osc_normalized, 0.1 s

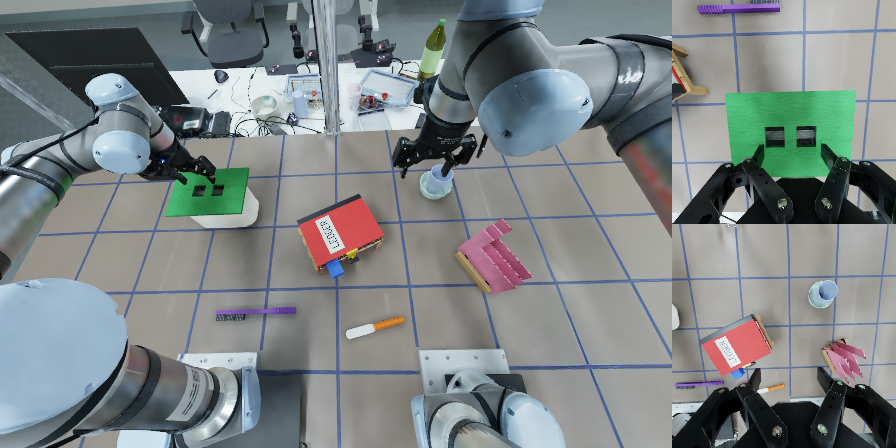R 498 -215 373, -1 -1 -100, -1 -100 1, 87. L 616 417 221, 0 0 -100, 0 100 0, 88. Camera 181 -34 810, 42 3 -91, -2 -100 -5

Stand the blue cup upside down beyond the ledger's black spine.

[0.059, -0.028, -0.042, 0.000, 0.000, -0.087, -1.00, 0.000, 0.000, 0.000, 0.000, 0.000, 0.000, -1.00]
